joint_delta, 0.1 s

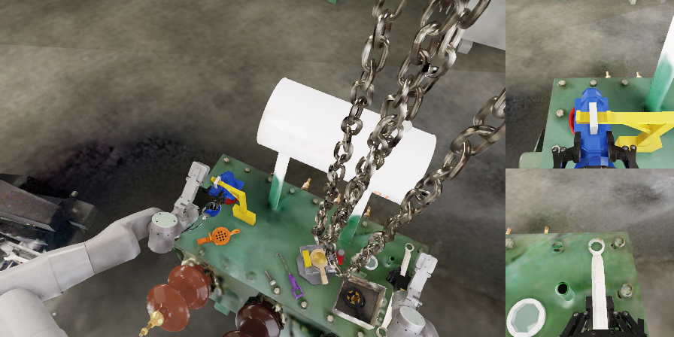R joints 38 41 -60 -78 78 18 -33, 599 -281 26, 77 -3 -64, -4 -100 0, 16. L joints -50 70 69 -105 -93 16 32, 547 317 143, 82 -5 -57, -4 -100 3, 32. Camera 149 0 1107, 47 22 -86, 43 -90 0

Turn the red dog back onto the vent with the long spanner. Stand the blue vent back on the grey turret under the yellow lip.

R500500500500500500501484 L501500501500501498500468
